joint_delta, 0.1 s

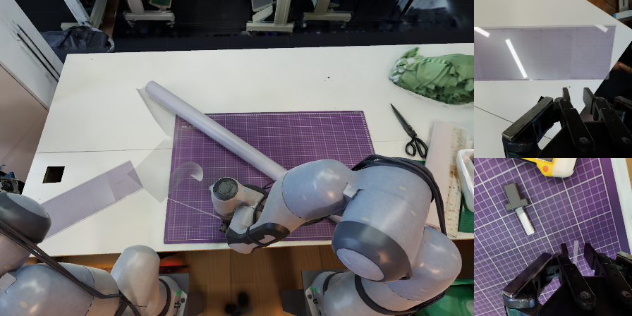R joints 21 13 30 -148 -18 158 -2, 261 51 26, 0 -2 -100, -93 36 0, 31. L joints 74 11 -19 -117 4 127 24, 325 782 194, 0 0 -100, -49 87 -1, 27. Camera 8 32 1056, 45 -1 -89, -3 -100 0

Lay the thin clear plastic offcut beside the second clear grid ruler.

R522539477520469518539501 L500500500500500500500499
